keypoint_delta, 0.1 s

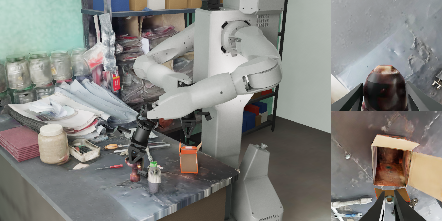R 99 711 1627, 0 100 0, 2 0 -100, 11. L -130 699 1374, -36 93 3, 4 -2 100, 52. Camera 885, 0 34 94, 100 0 0

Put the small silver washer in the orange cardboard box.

R505510498501499490500499513 L501559503497501458500499538
